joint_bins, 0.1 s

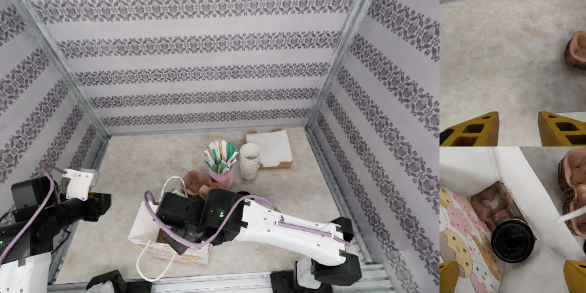R joints 76 97 109 -77 11 23, 129 50 281, 30 35 -89, 76 -65 -1, 81. L joints 13 50 71 -69 17 17, 220 306 296, 69 -13 -71, -18 -98 0, 30. Camera -65 -38 849, 63 -2 -77, -5 -100 -2

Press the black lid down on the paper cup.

126 132 132 127 122 115 186 128 128 128 128 128 128 84
